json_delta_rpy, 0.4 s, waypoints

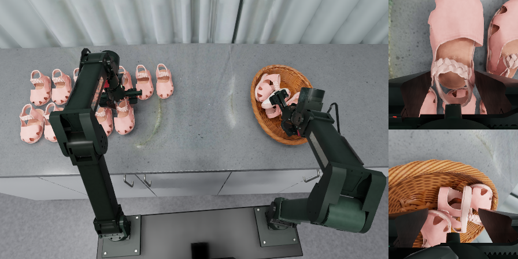R 361 -317 95, 60 4 -80, 70 46 54, 83. L 434 256 65, 0 -1 -100, -6 100 -1, 59. Camera -23 17 823, 41 -3 -91, -7 -100 0

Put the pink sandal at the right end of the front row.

{"right": {"position": {"x": 0.3, "y": -0.5, "z": 0.9}, "rotation": {"roll": 0.4, "pitch": -0.2, "yaw": -0.3}, "grip": 1.00}, "left": {"position": {"x": -1.5, "y": -0.2, "z": -1.5}, "rotation": {"roll": -0.4, "pitch": 0.6, "yaw": 0.5}, "grip": 0.62}}
